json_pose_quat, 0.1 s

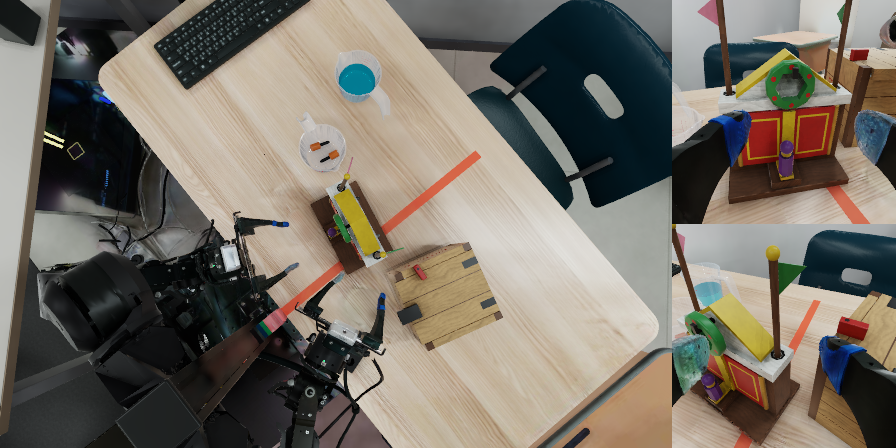R 254 -45 206, 91 40 -15, 40 -92 -1, 70. L 200 89 160, 91 -40 11, -40 -92 2, 69. Camera 251 21 1074, 4 5 -100, 78 -62 0
{"right": {"position": [0.254, -0.045, 0.206], "rotation": [0.139, -0.743, -0.151, -0.638], "gripper": 0.070}, "left": {"position": [0.200, 0.089, 0.160], "rotation": [0.159, 0.656, -0.129, 0.726], "gripper": 0.069}}

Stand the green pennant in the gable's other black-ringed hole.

{"right": {"position": [0.255, -0.047, 0.205], "rotation": [0.135, -0.745, -0.152, -0.636]}, "left": {"rotation": [0.160, 0.656, -0.129, 0.727], "gripper": 0.070}}
